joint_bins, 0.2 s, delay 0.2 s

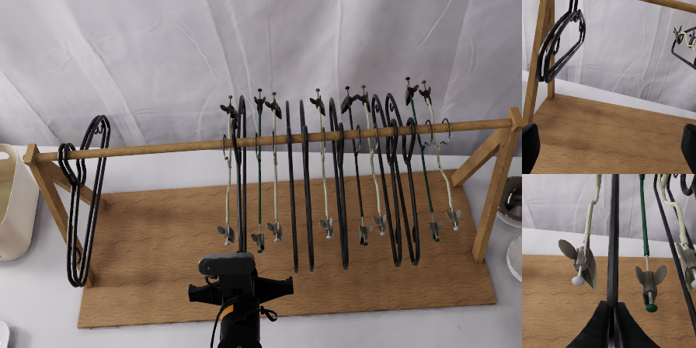R joints 58 121 -109 -61 58 81, 366 129 271, 89 13 -44, 15 -99 -1, 4. L joints 6 4 1 -21 3 8, 190 318 231, 99 14 -4, 14 -97 20, 100. Camera 10 -1 1075, 55 12 -83, 10 -99 -8

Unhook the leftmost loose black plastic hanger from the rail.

128 128 128 128 128 128 0 128 128 128 128 128 128 255
